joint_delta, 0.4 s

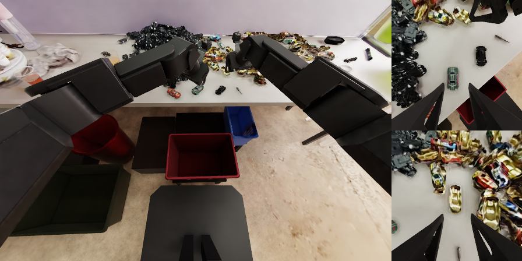R joints -60 21 57 -59 -56 -11 62, 767 -156 47, 47 17 -87, 31 -95 -1, 53. L joints 61 -19 -70 84 59 21 -67, 655 6 74, 39 -31 -87, -62 -78 0, 46. Torso joints 124. Base. Camera 217 27 424, 49 -2 -87, 0 -100 2

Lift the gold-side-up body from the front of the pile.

R500498500506500502498502 L500500500500500500500501
